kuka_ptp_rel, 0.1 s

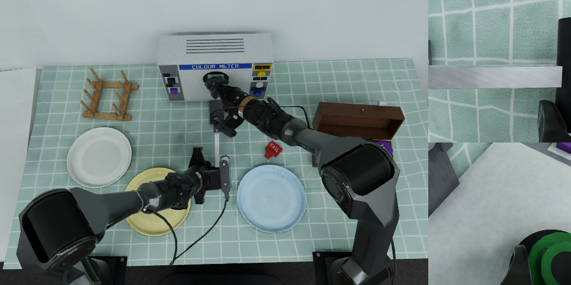R joints 29 117 -69 -30 -21 -96, 466 6 121, 68 59 -43, 2 57 82, 50. L joints -53 102 -44 65 17 -23, 263 32 33, 48 -23 -85, -87 -1 -49, 18. Camera 3 -5 858, 38 2 -92, 0 -100 -2

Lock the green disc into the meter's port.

R: PTP_REL {A1 0.12, A2 0.31, A3 -0.25, A4 0.04, A5 -0.09, A6 -0.07}
R: GRIP(8.4)
L: GRIP(0.0)
